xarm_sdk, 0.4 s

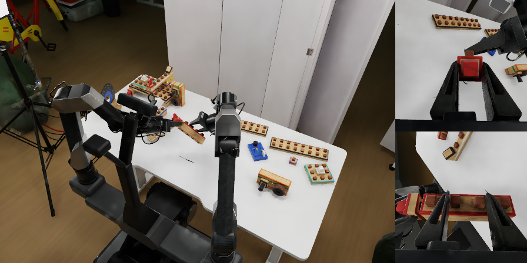R 347 -12 155, -4 78 -62, 36 -57 -74, 45. L 285 44 202, 85 -40 -34, -23 -87 45, 31. Camera -457 -517 1042, 61 38 -69, 53 -85 0
right.set_servo_cartesian([347.2, -12.3, 155.4, -130.2, -14.9, 15.4])
right.set_gripper_position(405)
left.set_servo_cartesian([284.9, 43.8, 201.6, 127.2, -55.8, 32.9])
left.set_gripper_position(277)

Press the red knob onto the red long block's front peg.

right.set_servo_cartesian([347.0, -13.6, 152.6, -130.8, -14.6, 15.4])
right.set_gripper_position(0)
left.set_servo_cartesian([288.3, 42.1, 205.1, 125.3, -56.0, 35.0])
left.set_gripper_position(0)
